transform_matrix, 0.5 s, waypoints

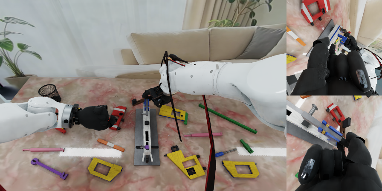R 591 -27 144, 35 87 -33, -7 38 92, 19, tips 3 -141 187, 12 -160 182, -26 -133 97, -14 -131 88, 7 -125 77. L 463 124 161, 59 -25 -77, -1 -96 29, 17, tips -38 136 190, -32 147 182, -41 124 94, -31 126 85, -12 122 85. Camera 96 -12 689, 68 -1 -73, 0 -100 1
right matrix: -0.934 -0.070 0.351 0.591 0.300 0.380 0.875 -0.027 -0.195 0.922 -0.334 0.144; gripper: 0.019; thumb: 0.003 -0.141 0.187; index: 0.012 -0.160 0.182; middle: -0.026 -0.133 0.097; ring: -0.014 -0.131 0.088; little: 0.007 -0.125 0.077
left matrix: 0.808 -0.014 0.589 0.463 0.163 -0.955 -0.246 0.124 0.566 0.295 -0.770 0.161; gripper: 0.017; thumb: -0.038 0.136 0.190; index: -0.032 0.147 0.182; middle: -0.041 0.124 0.094; ring: -0.031 0.126 0.085; little: -0.012 0.122 0.085

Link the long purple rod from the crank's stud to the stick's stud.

right matrix: -0.847 -0.275 0.455 0.583 0.328 0.402 0.855 -0.030 -0.418 0.873 -0.250 0.173; gripper: 0.023; thumb: 0.004 -0.142 0.186; index: 0.012 -0.159 0.181
left matrix: 0.815 0.382 0.436 0.394 0.538 -0.778 -0.325 0.218 0.215 0.499 -0.839 0.131; gripper: 0.026; thumb: -0.041 0.134 0.191; index: -0.033 0.150 0.184
